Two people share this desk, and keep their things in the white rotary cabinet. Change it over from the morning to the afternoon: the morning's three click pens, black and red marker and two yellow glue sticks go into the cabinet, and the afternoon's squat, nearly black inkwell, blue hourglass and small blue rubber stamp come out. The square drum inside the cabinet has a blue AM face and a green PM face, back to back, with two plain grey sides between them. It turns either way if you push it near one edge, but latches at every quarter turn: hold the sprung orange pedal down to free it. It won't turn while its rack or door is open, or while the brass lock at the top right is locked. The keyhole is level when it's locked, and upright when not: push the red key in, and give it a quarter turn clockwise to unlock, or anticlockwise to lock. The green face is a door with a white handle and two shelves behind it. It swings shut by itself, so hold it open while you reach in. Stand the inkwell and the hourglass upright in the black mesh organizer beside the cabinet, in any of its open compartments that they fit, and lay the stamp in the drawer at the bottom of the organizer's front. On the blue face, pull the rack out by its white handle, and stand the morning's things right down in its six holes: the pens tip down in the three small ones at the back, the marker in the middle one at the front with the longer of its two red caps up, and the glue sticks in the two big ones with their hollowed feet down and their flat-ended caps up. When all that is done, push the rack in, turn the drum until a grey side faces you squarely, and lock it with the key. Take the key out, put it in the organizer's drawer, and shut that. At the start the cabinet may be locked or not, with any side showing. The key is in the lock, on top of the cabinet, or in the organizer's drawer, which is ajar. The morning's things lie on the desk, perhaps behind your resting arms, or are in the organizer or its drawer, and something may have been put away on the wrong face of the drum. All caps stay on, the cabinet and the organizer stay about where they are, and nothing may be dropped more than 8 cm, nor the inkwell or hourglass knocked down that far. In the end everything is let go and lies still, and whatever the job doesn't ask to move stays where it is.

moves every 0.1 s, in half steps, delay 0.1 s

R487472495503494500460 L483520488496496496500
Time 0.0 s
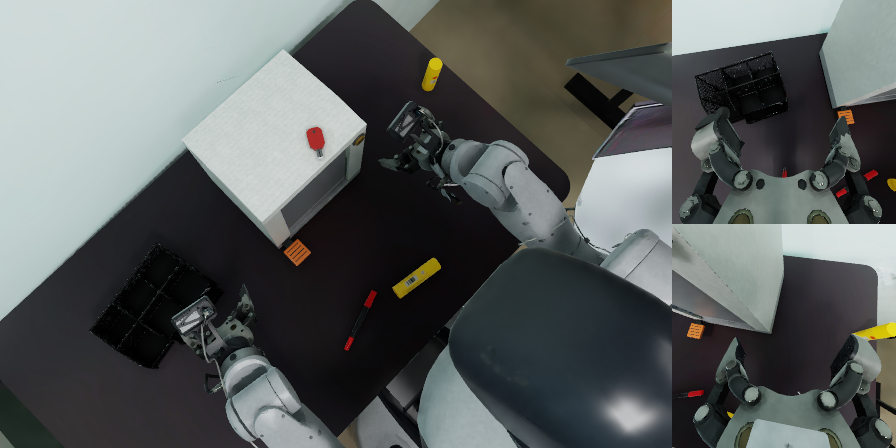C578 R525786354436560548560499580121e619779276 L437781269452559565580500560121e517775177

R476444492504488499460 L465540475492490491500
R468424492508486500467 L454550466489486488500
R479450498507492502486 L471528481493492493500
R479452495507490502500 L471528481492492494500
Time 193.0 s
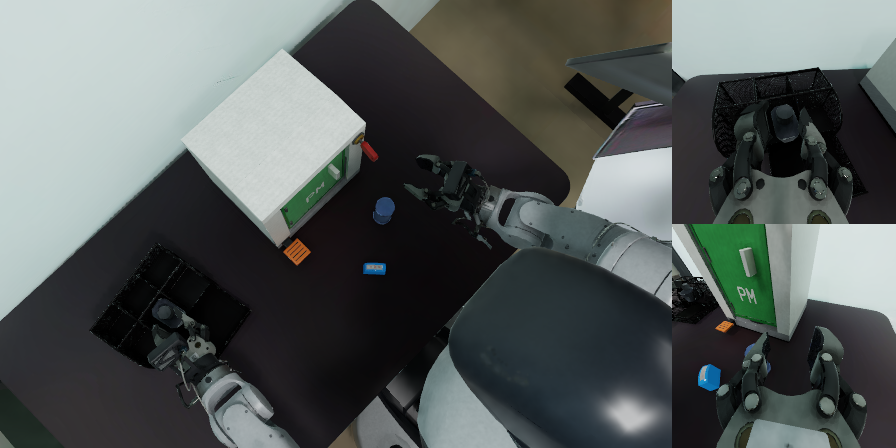C578 R532792337410510542543500590054e657758279 L410802263433522571573500568037e507770163

L559486480500506500500
L568498499500508500500
L567508519499510499500
L570510533499512499500
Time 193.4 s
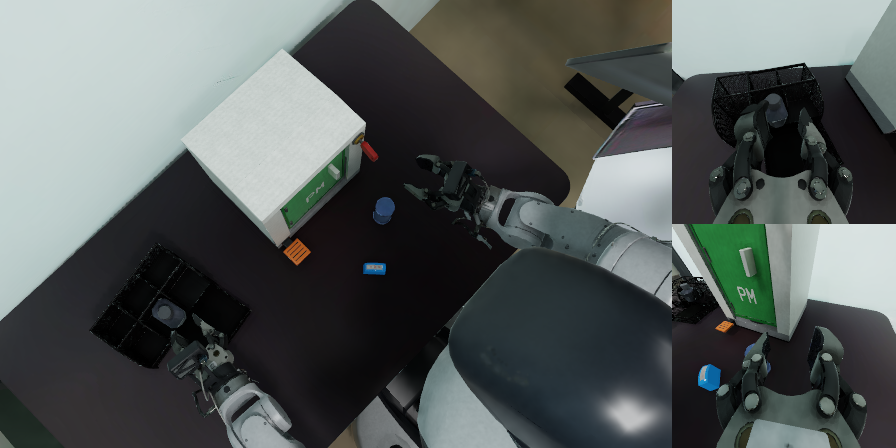C578 R532792337410510542543500590054e657758279 L421800261436521574576500565037e513768156

L543506520500508500500
L543508520500508500500
L556510527500510500500
L570510533501512499500
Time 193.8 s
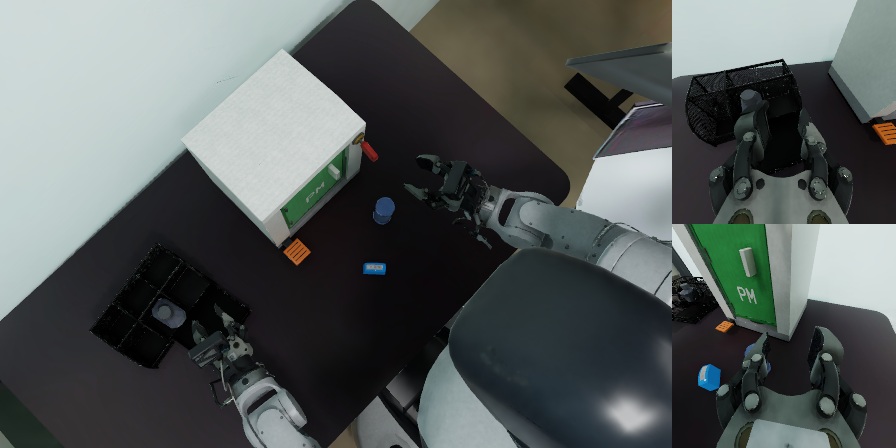C578 R532792337410510542543500590054e657758279 L432801267441521578580500560037e516768156

L543506520500508500500
L543506520500508500500
L556508527500510500500
L571510534500514497500
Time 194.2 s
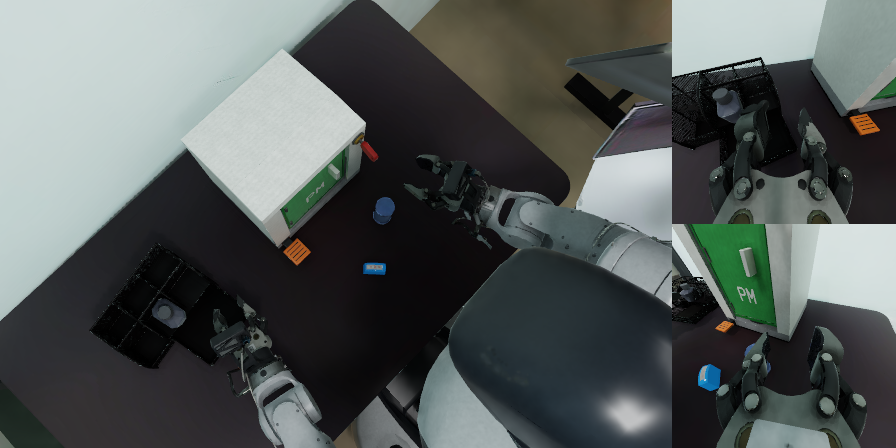C578 R532792337410510542543500590054e657758279 L442802272447521582584500554037e518768156

L545506521500508497500
L543506520500508500500
L557508526500510500500
L571510532500512500500
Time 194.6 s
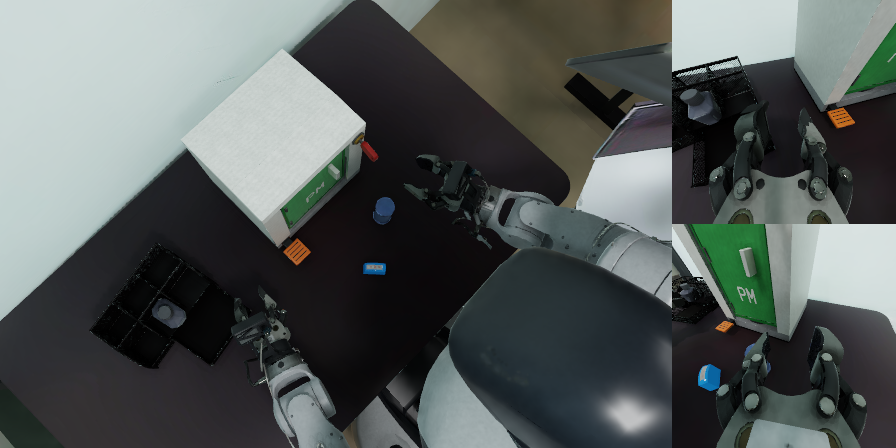C578 R532792337410510542543500590054e657758279 L452804277453521586588500548037e519769156

L545506521500508500500
L543506520501508499500
L556508527500510500500
L571512534499512499500
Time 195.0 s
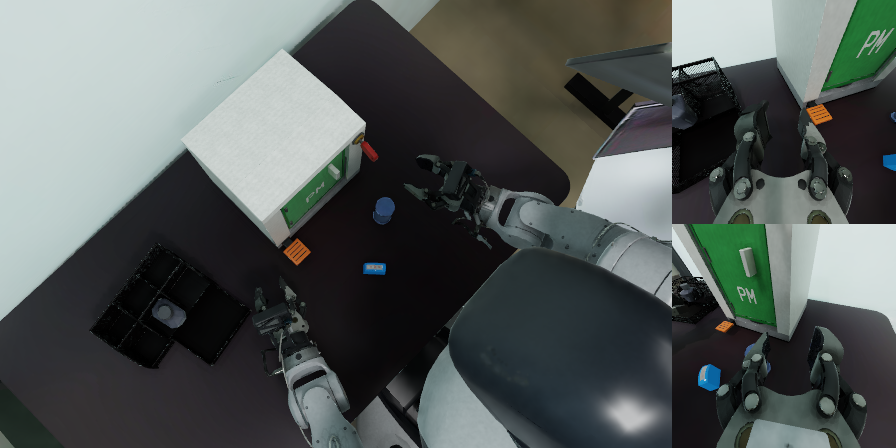C578 R532792337410510542543500590054e657758279 L463805282459521589591500542037e521769157

L543508520499508499500
L542506521500508500500
L553508527500510500500e517506515
L568510534501512499500e519506518
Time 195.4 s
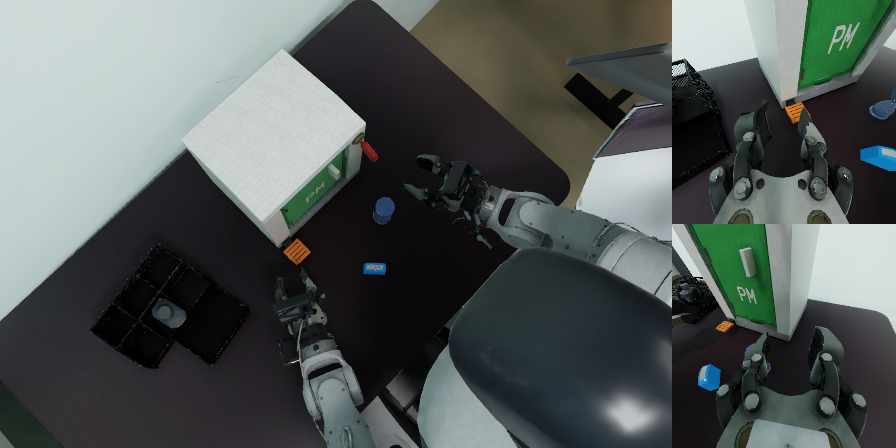C578 R532792337410510542543500590054e657758279 L473806288465521591593501536037e523770158

L543508520501508499500
L543510520499508499500
L554508528500510500500
L568508534500512500500
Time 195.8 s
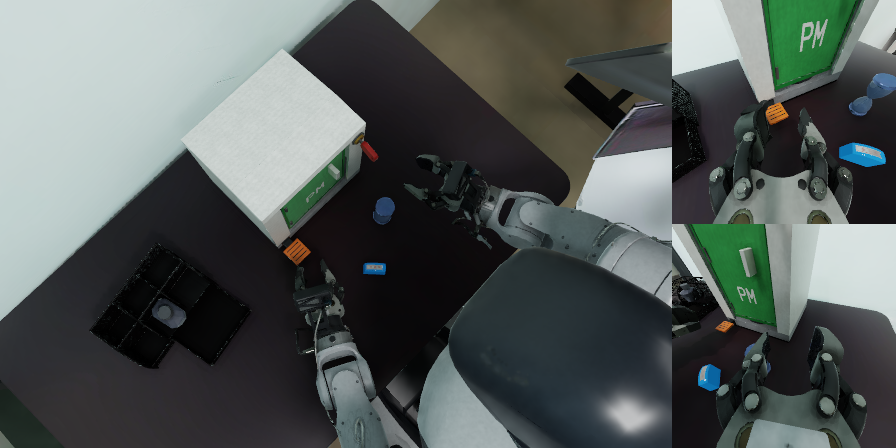C578 R532792337410510542543500590054e657758279 L484807293471521593596500529037e525770161

L542506521500508500500
L542506521500508500500
L556510527500510500500
L570510533499512499500
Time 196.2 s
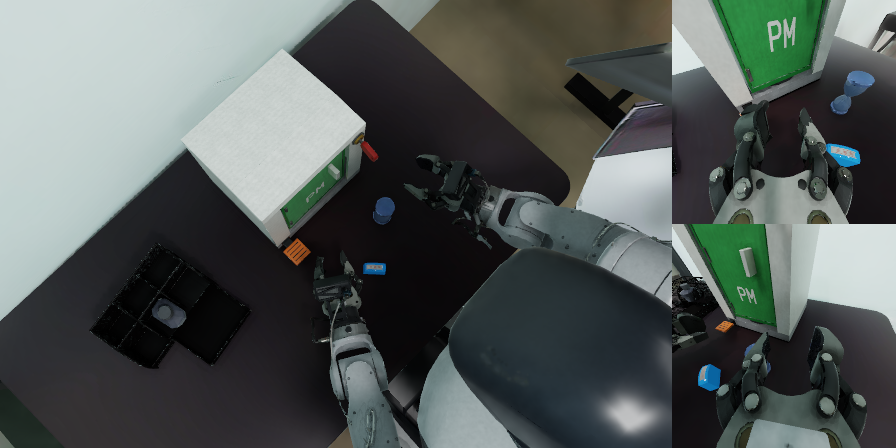C578 R532792337410510542543500590054e657758279 L494809298477521595597500523037e526771163

L542506521499508499500
L540504522500508500500
L554508528500510500500
L566508531501512499500
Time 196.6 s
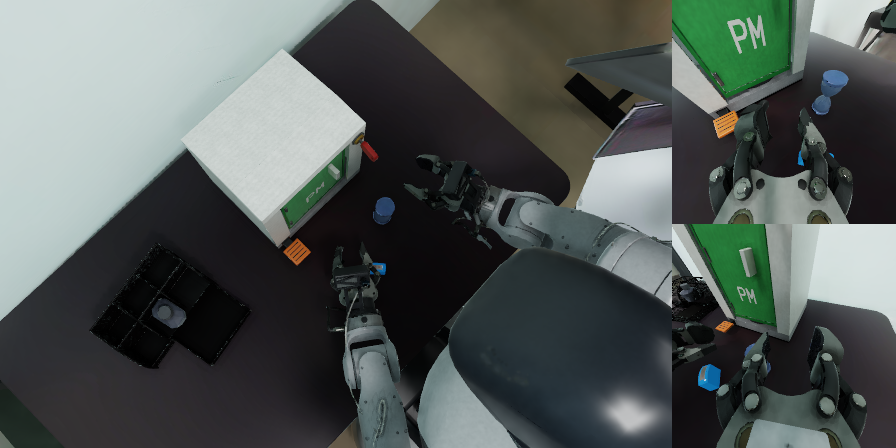C578 R532792337410510542543500590054e657758279 L504810303484521596599500516037e527772167

L545506521500508500500
L535506517500508500500
L533506518500506500500
L532506516500506500500
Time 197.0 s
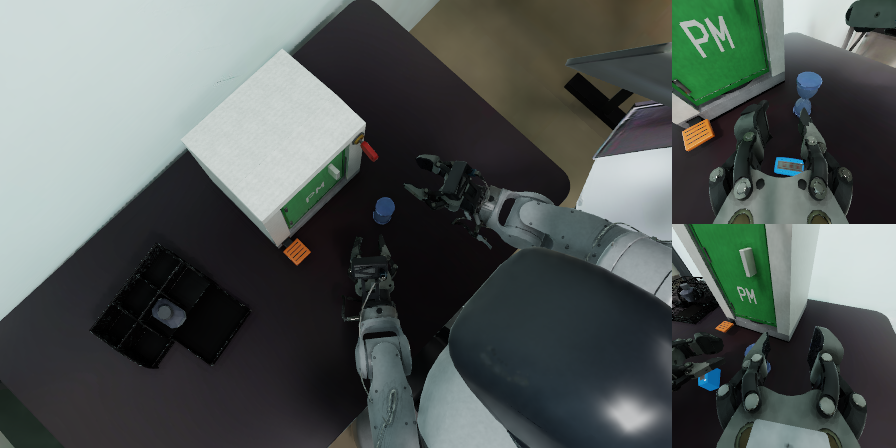C578 R532792337410510542543500590054e657758279 L514811307490521597599500510037e528773170

L525502512
L520502509500504500500
L518504508
L515504507500504500500
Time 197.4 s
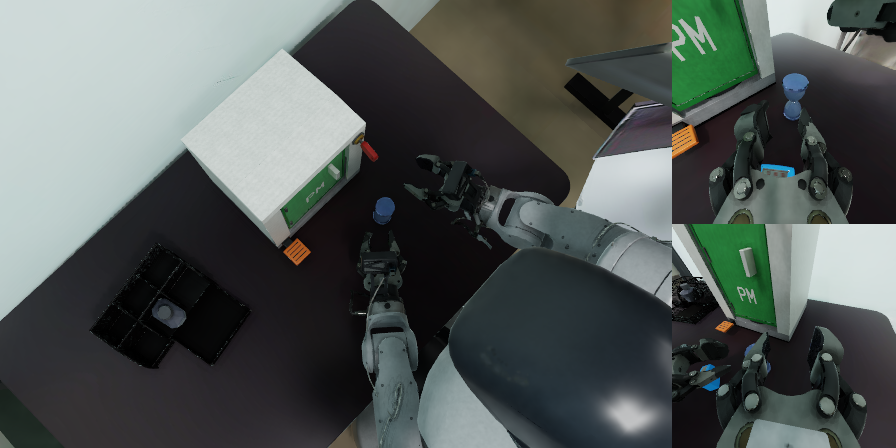C578 R532792337410510542543500590054e657758279 L518811310493521598600500507037e529774172

L515502507
L514502509
L515502507500502500500
L510502505
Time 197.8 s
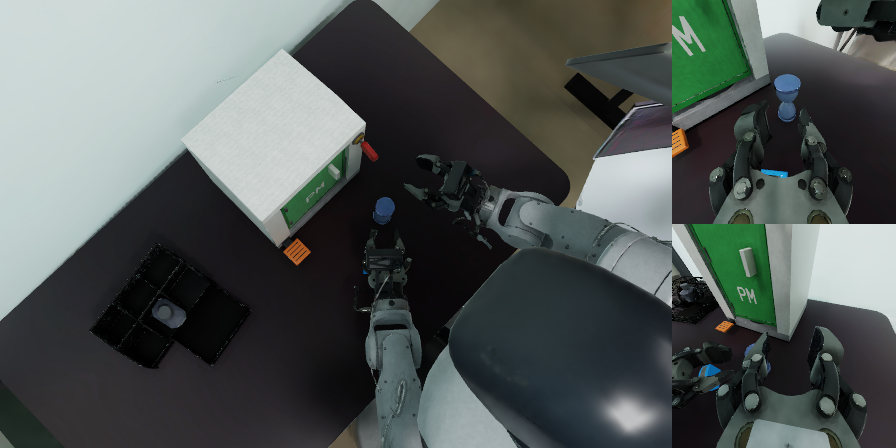C578 R532792337410510542543500590054e657758279 L521812311494521598600500506037e529774174

L506502503
hold
hold
hold
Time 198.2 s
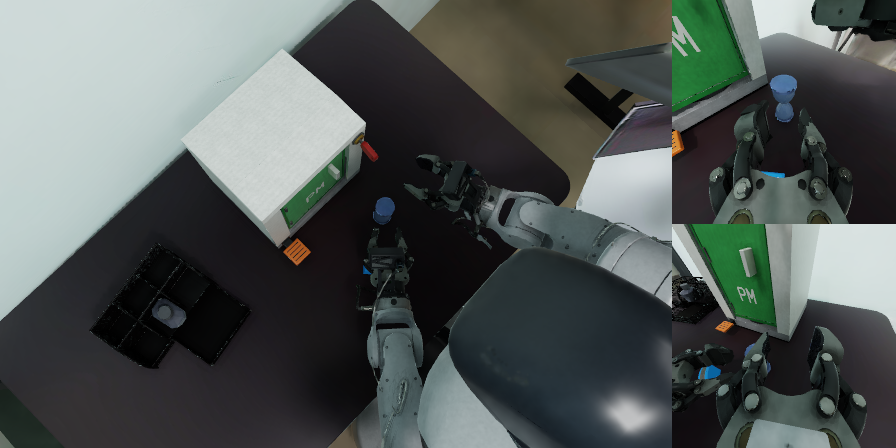C578 R532792337410510542543500590054e657758279 L522812312495521598600500505037e529774174

hold
Re500500497 L500500500500500500517e487502498
Re500500497 L500500500500500500517e476502498
L498502521500496500510
Re500500497 L498502521e492504521
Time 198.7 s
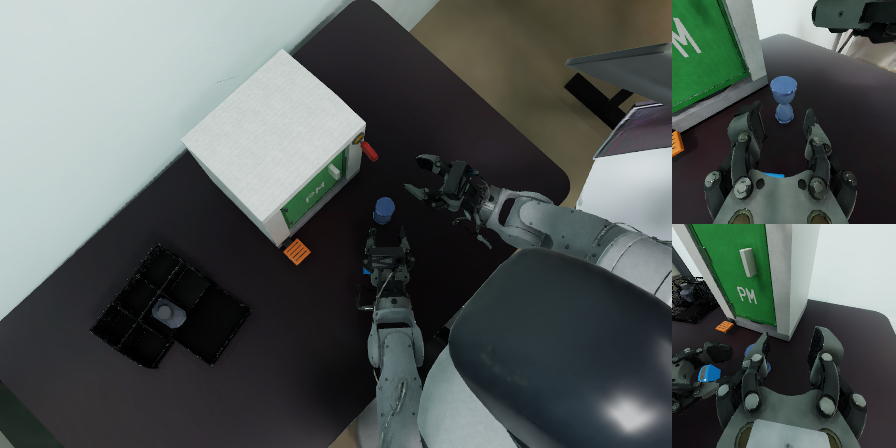C578 R532791337410510542543500590054e657758279 L522812313494520598600500506052e527774175

Re500500497 L503498511e484502509
L498502518499494501500
Re500500500 L498506516e492502518
L502500526500494500500
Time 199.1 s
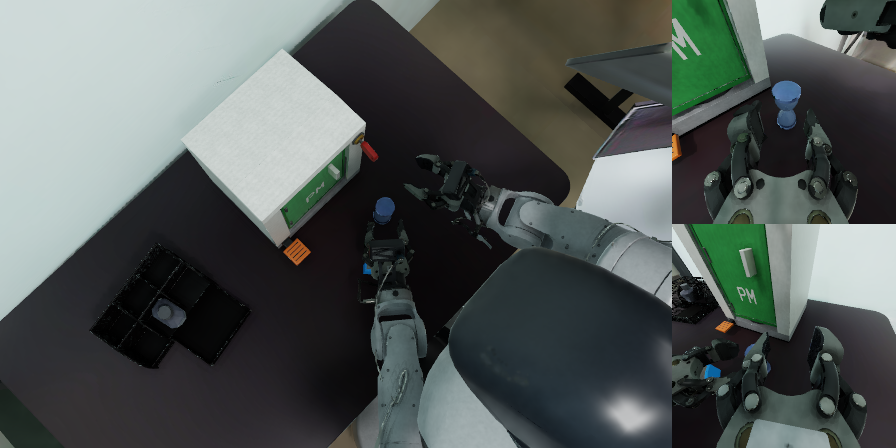C578 R532791337410510542543500590054e657758279 L521812316490520597599500510053e525775178

Re500500500 L498502516e491502517
L502500520501496499500
L500502517
L501502518499498499500
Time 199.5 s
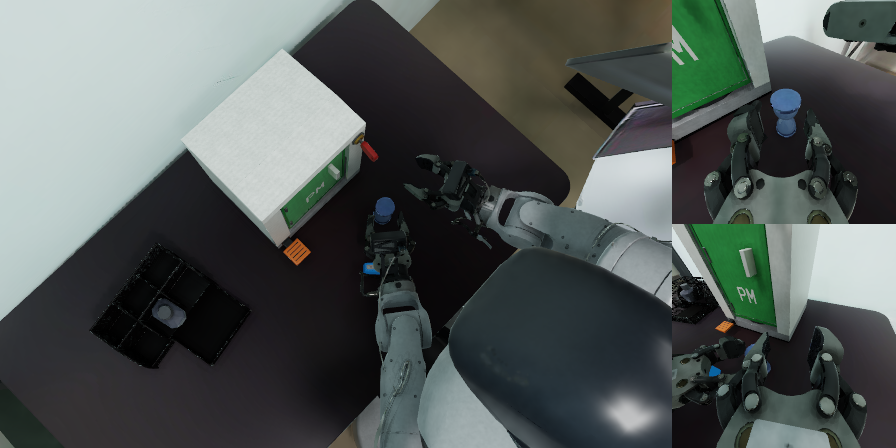C578 R532791337410510542543500590054e657758278 L521812320487520597599501513053e525775182

L497500517
L497500517
L497502511
L497502511
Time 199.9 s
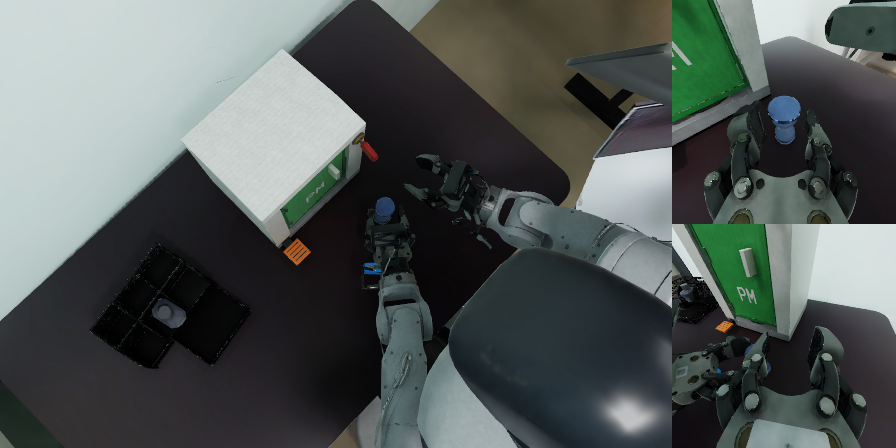C578 R532791337410510542543500590054e657758278 L521812324486520597599500514053e525775186

L497502511
L495500513
L494502511
L496502507
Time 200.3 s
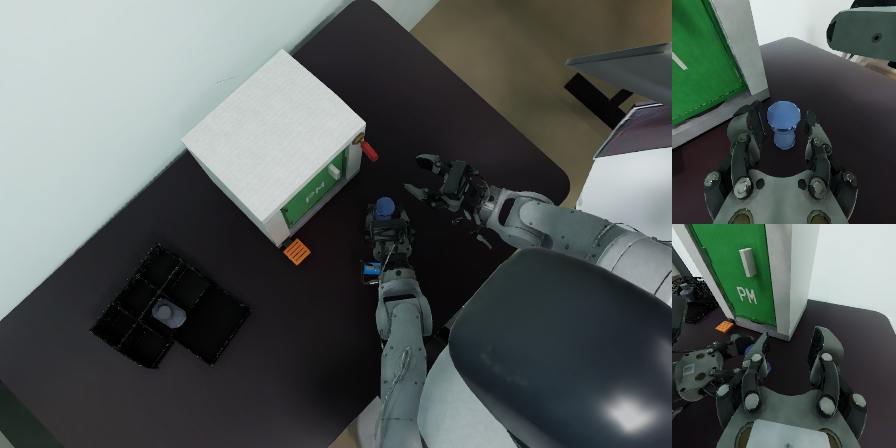C578 R532791337410510542543500590054e657758278 L521812326486520597599500514053e525775188

hold
hold
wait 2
L499502499500498500494
L499502499500498500494
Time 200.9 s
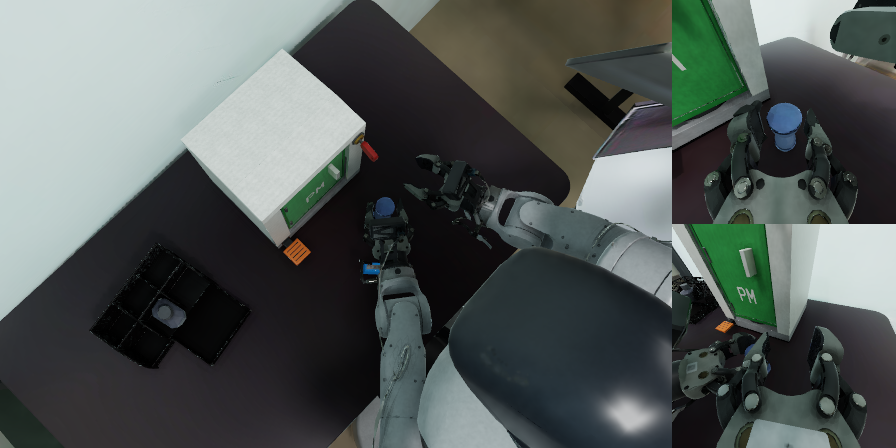C578 R532791337410510542543500590054e657758278 L521812326486520597599500514052e525775189

L500500500500500500488
L501500499500500500488
L500500497500500500488
L500500497500500500494
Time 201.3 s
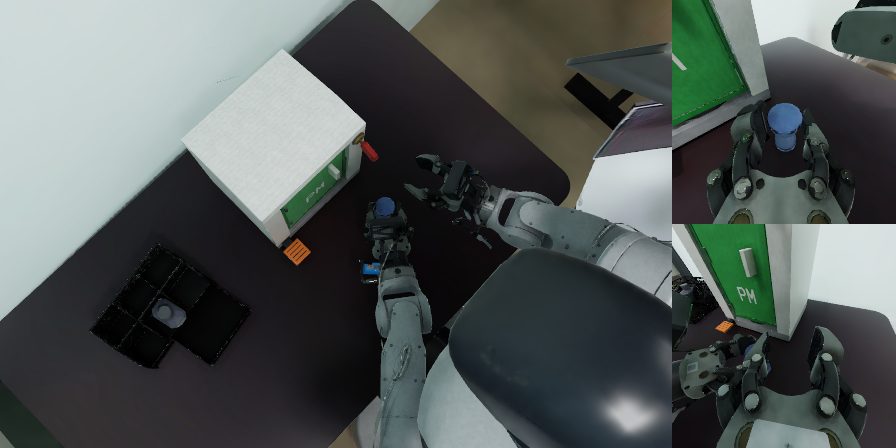C578 R532791337410510542543500590054e657758278 L521812327486520597599500515045e525775189

L501502499500500500494
L500476500500500500494
L499452499500500500504
L497436497
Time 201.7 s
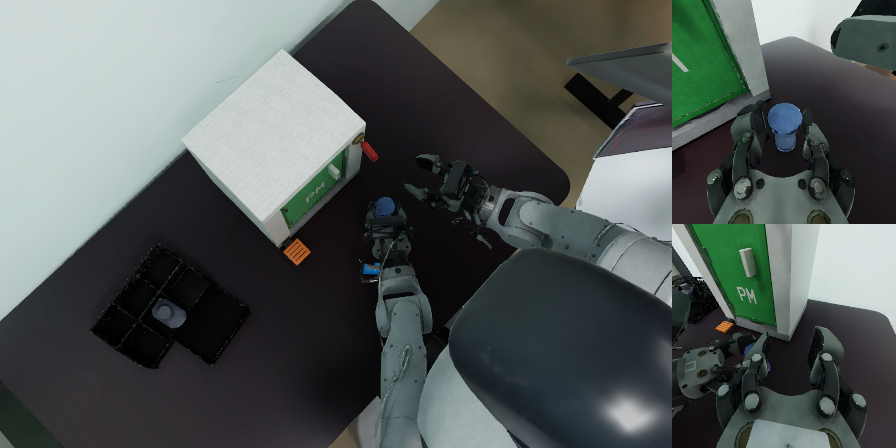C578 R532791337410510542543500590054e657758278 L520809327486521597599500515044e525775188

L497440494
L472462479506496497500
L450480468511494495500
L440500460510492493500
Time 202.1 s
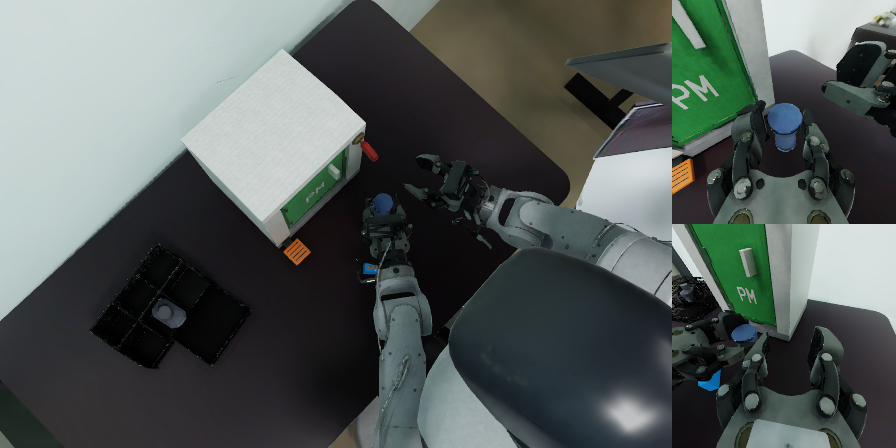C578 R532791337410510542543500590054e657758278 L517799325485518597599498516044e524775184

L437498460509490495500
L437498460507490493500
L436498459507490493500
L457498472506494497500
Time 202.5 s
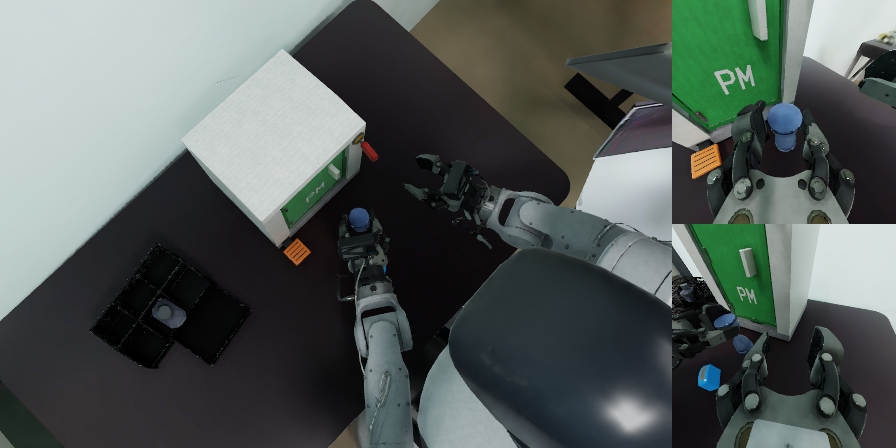C578 R532791337410510542543500590054e657758278 L506799318480513597597492521044e523775178

L457498472503492497500
L446496466503490494500
L433498459504488496500
L456498470503492497500
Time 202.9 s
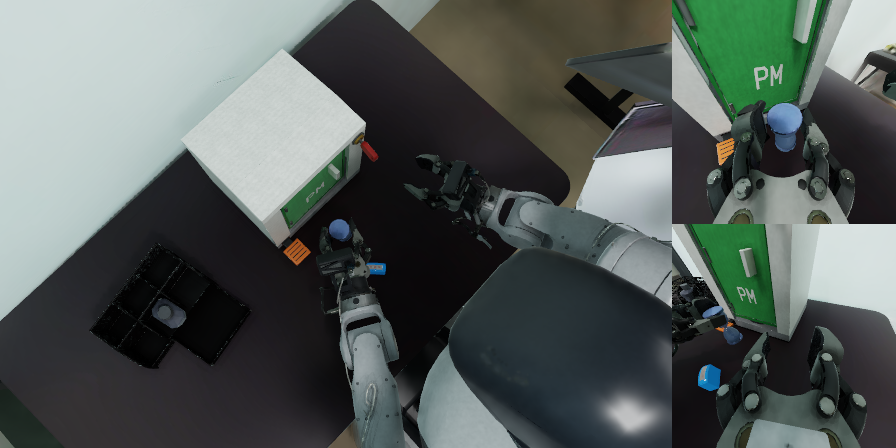C578 R532791337410510542543500590054e657758278 L494798311473511596595488528044e521774173

L458498471500490497500
L449496466502488496500
L433500459500484497500
L456498470501490499500
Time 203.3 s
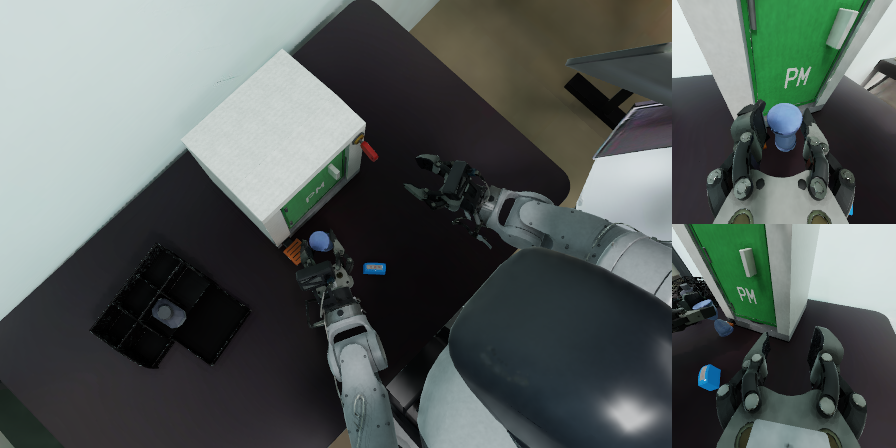C578 R532791337410510542543500590054e657758278 L484798305466511594592485535044e521773169

L457496472499490499500
L446498466499486499500
L435496460499482499500e512496486
L458498471499488499500e512498492
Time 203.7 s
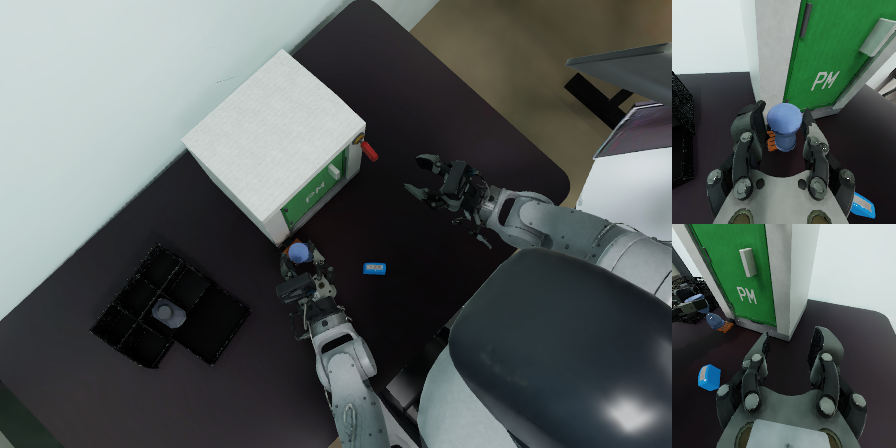C578 R532791337410510542543500590054e657758278 L473798298458512590589484543044e521773167

L457496472497488500500
L446496466494484500500
L435496460496480501500
L458496473499488501500
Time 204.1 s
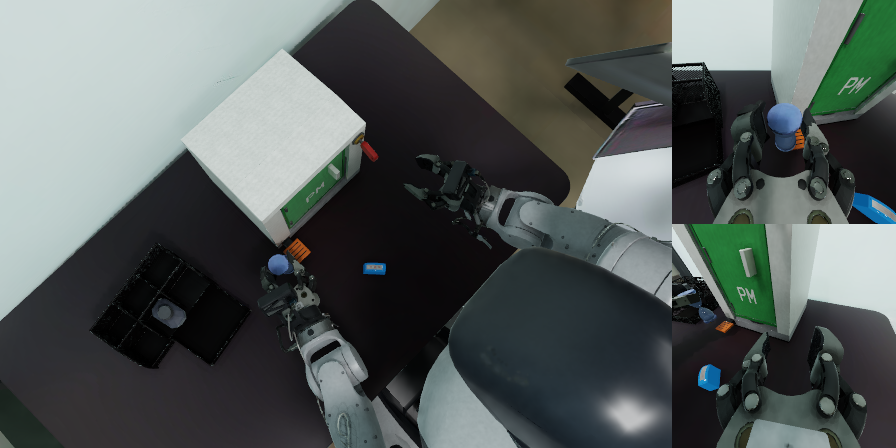C578 R532791337410510542543500590054e657758278 L465798293450514586584484551044e522772165

L460498472496488501500
L446496463493482501500
L436496459493478504500
L458496473496486504500
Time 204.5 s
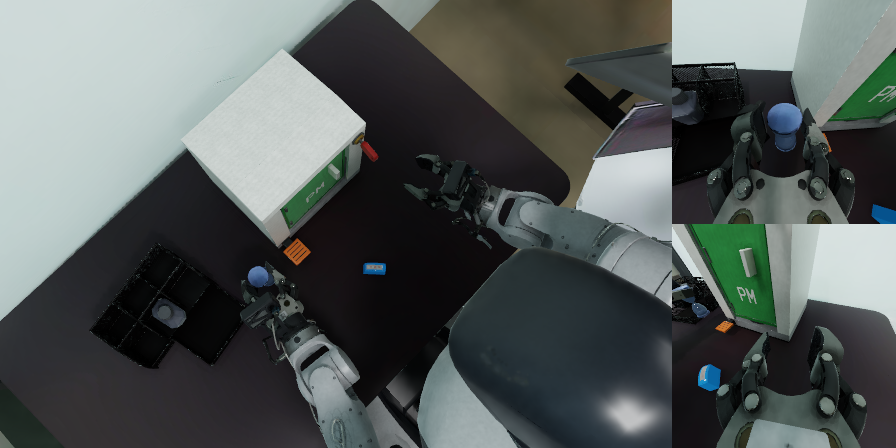C578 R532791337410510542543500590054e657758278 L453798285439517578577487563044e522772164

L458496473494486503500
L444496467493482504500
L439490464494480506500
L458492476496486504500
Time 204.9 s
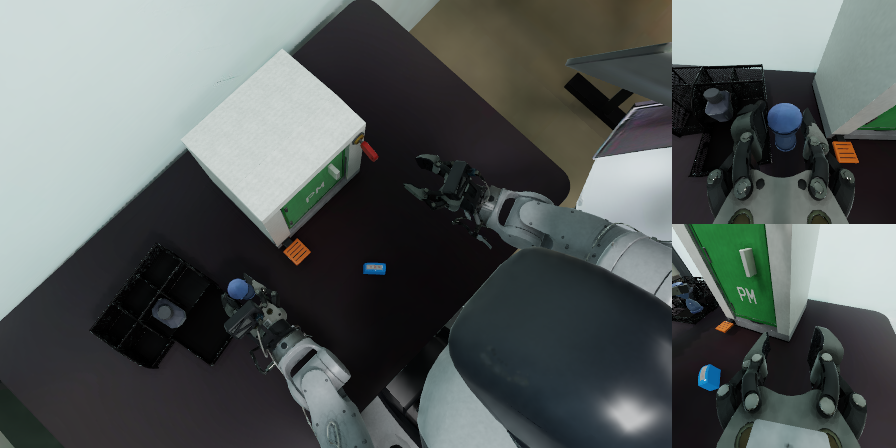C578 R532791337410510542543500590054e657758278 L443797279430519569569492572044e522772165

L465496481494488503500
L465496481494488503500
L468496481496490504500
L476498487497492503500
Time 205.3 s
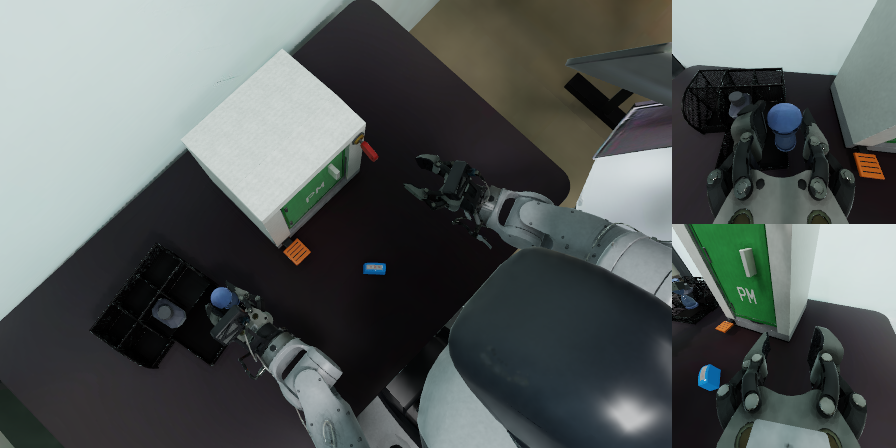C578 R532791337410510542543500590054e657758278 L435797275424520562562496578044e521772166

L481498488497494503500e505502509
L482496490497494503500
L485500490497494500500
L486500491499494501500
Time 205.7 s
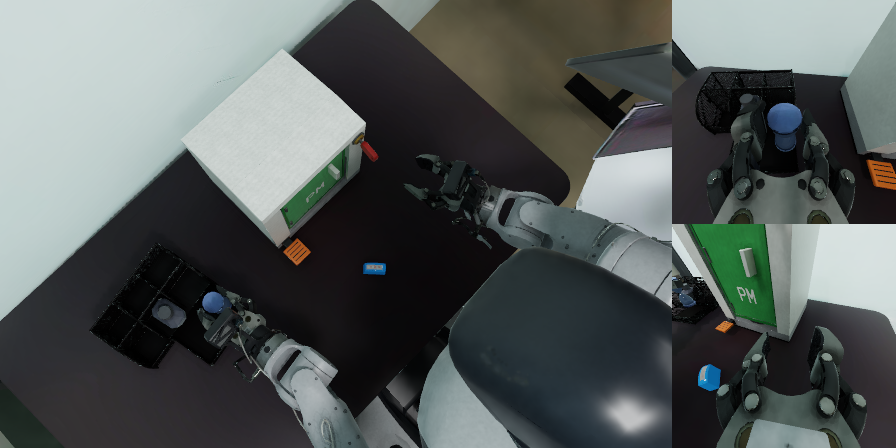C578 R532791337410510542543500590054e657758278 L432797272421520558559499581044e522773167

L486496491
L486498491499496501500
L489496494
L494498497
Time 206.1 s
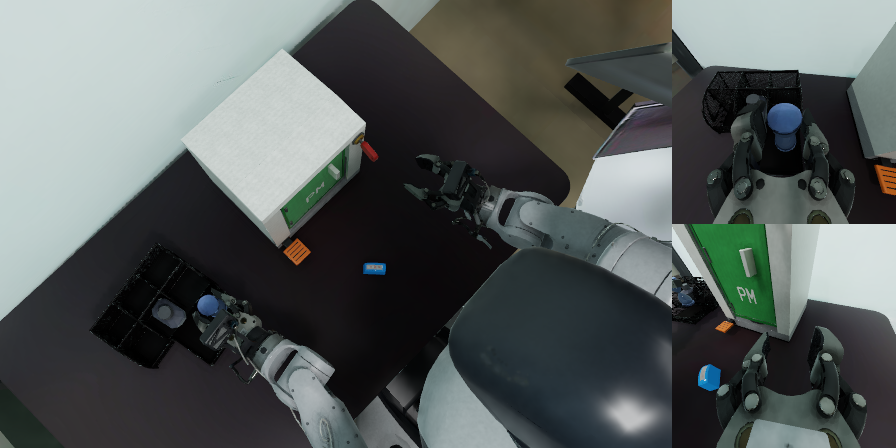C578 R532791337410510542543500590054e657758278 L429797271419521555557500583044e521773168

L497498497
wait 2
L478502512
L460508527
L452506534
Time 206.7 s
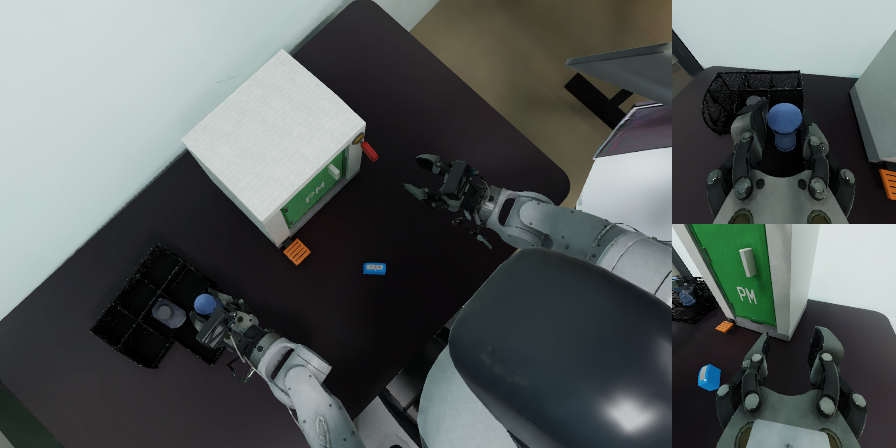C578 R532791337410510542543500590054e657758278 L426797272419521555556500583044e519773170

L460504530
L468502522
L475504518
L480504516500500503500
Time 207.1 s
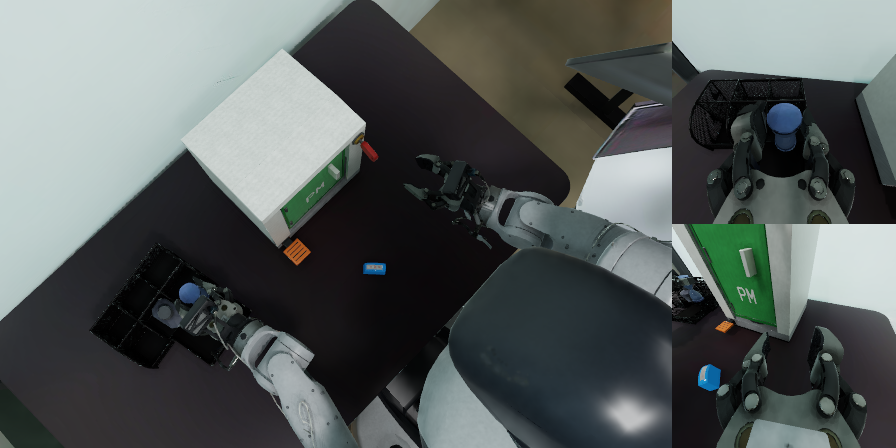C578 R532791337410510542543500590054e657758278 L419799277419521555556500583044e514774176

L481502515
L487502512
L491500508
L493502507
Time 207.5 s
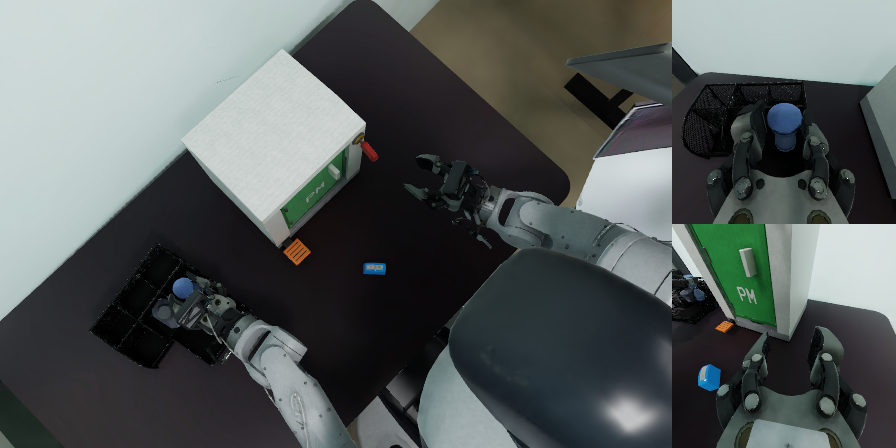C578 R532791337410510542543500590054e657758278 L416800280419520555556501583044e511775179

L491504508
L493504507
L496504504
L499506501
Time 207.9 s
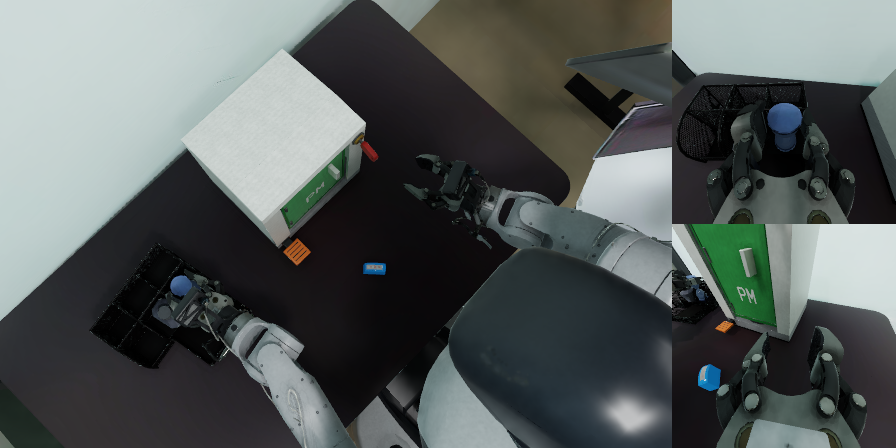C578 R532791337410510542543500590054e657758278 L414801281419520555556501583044e510775181

L500506500
hold
hold
hold
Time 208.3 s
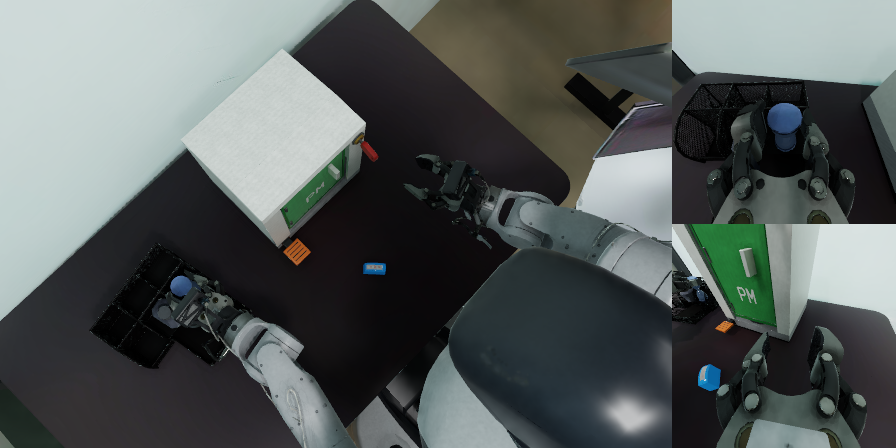C578 R532791337410510542543500590054e657758278 L414802281419520555556501583044e510775181

hold
R500500500500502500494 L500498500500500500514
R500500500500502500494 L500498500500500500509
R500500497500500500488 L500500500500500500505
R500500497500500500488
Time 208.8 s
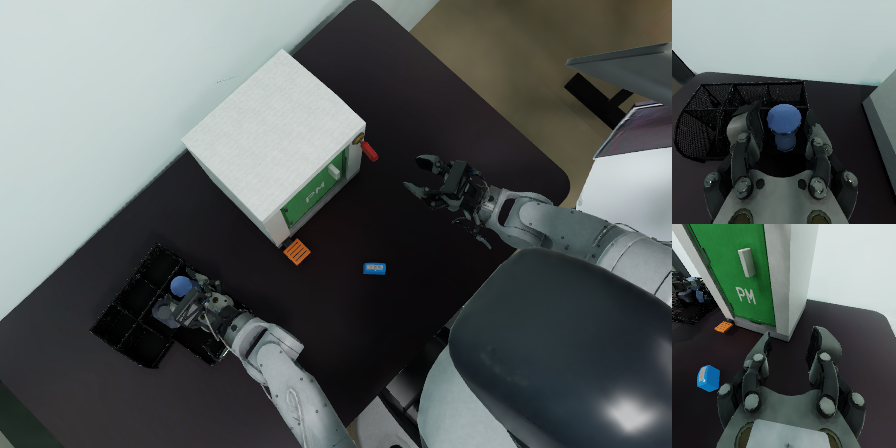C578 R532791338410510543543500590048e657758278 L414802281419520555556501583054e510775181

R500500497500500500488
R499500499500500500488
R500500500500500500488
R500500500500500500488
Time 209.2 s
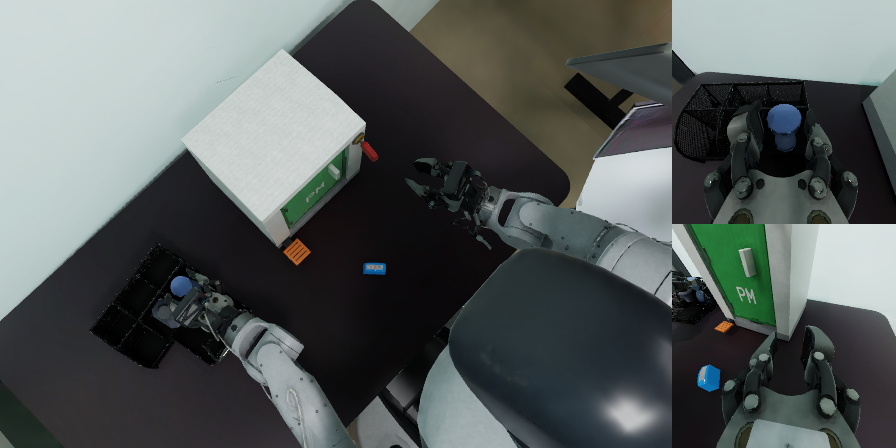C578 R532791337410510543543500590031e657758278 L414802281419520555556501583053e510775181

R500500500500500500488
R500500500500500500488
R500500500500500500489
R500500500500500500491
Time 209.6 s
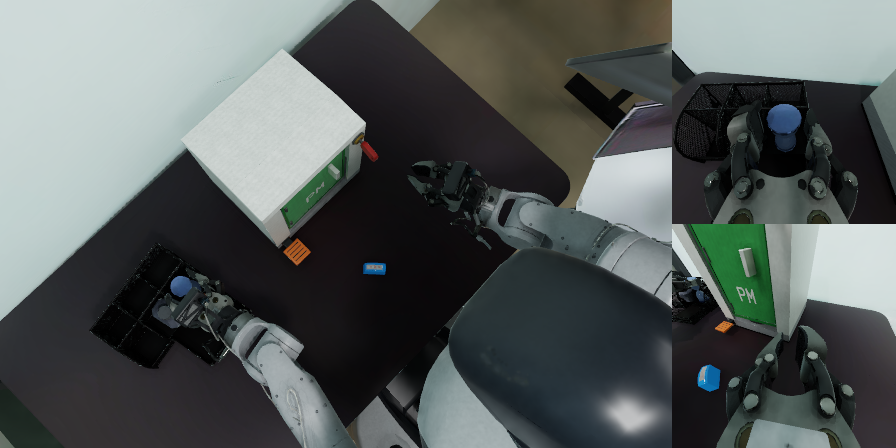C578 R532791337410510543543500590015e657758278 L414802281419520555556501583053e510775181

R500500500500500500493
R500500500500500500495
hold
hold
